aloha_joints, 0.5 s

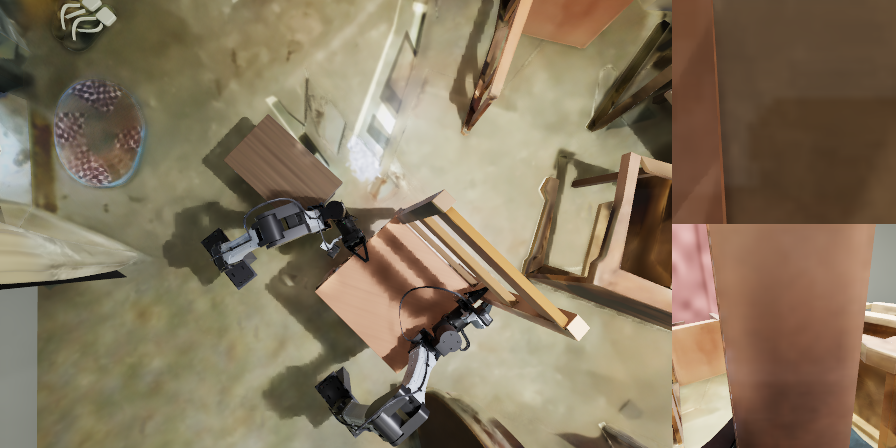R joints 5 115 60 63 4 0, 559 -269 567, 99 2 14, 2 -100 -1, 28. L joints -17 136 60 84 82 89, 357 25 435, -15 -99 2, 11 -4 -99, 81. Camera 289 88 1667, 5 6 -100, 77 -63 0
[-0.301, 2.374, 1.044, 1.461, 1.422, 1.552, 0.82, 0.092, 2.010, 1.042, 1.108, 0.077, -0.006, 0.29]

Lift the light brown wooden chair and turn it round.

[-0.335, 2.301, 0.905, 1.461, 1.206, 1.540, 0.40, 0.092, 2.127, 1.317, 0.870, -0.104, -0.005, 0.00]
